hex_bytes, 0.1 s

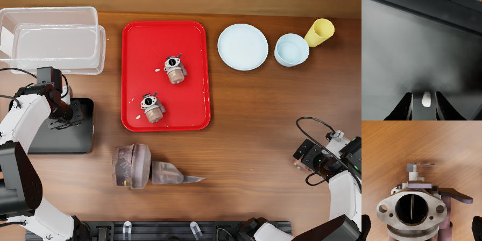R 460 823 72, 19 94 28, 81 1 -58, 92. L -311 857 190, 1 100 -2, 95 0 30, 21. Camera 877, 5 97 22, 100 -5 0

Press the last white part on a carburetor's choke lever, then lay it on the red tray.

7F57FD81C8008008000048007FE806800800800C48
